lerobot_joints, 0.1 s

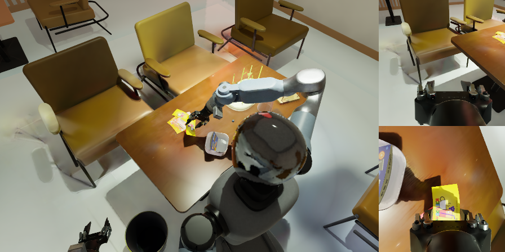R joints -122 -32 82 108 4 10 -37, 506 -141 91, 33 43 -84, 46 70 54, 59. L joints 150 -50 -115 -122 -65 23 43, 292 457 169, 74 -30 -59, -37 -93 1, 62. Camera -105 327 1098, 49 -36 -79, -59 -81 1
{"right_j1.pos": -122.3, "right_j2.pos": -32.0, "right_j3.pos": 82.1, "right_j4.pos": 107.9, "right_j5.pos": 3.8, "right_j6.pos": 10.4, "right_j7.pos": -37.0, "right_grip.pos": 57, "left_j1.pos": 150.1, "left_j2.pos": -50.0, "left_j3.pos": -115.3, "left_j4.pos": -121.8, "left_j5.pos": -65.3, "left_j6.pos": 22.7, "left_j7.pos": 43.0, "left_grip.pos": 60}

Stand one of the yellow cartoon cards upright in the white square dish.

{"right_j1.pos": -122.0, "right_j2.pos": -29.7, "right_j3.pos": 81.9, "right_j4.pos": 109.2, "right_j5.pos": 1.7, "right_j6.pos": 12.2, "right_j7.pos": -35.4, "right_grip.pos": 51, "left_j1.pos": 150.3, "left_j2.pos": -50.0, "left_j3.pos": -115.5, "left_j4.pos": -121.8, "left_j5.pos": -65.5, "left_j6.pos": 22.7, "left_j7.pos": 43.0, "left_grip.pos": 50}
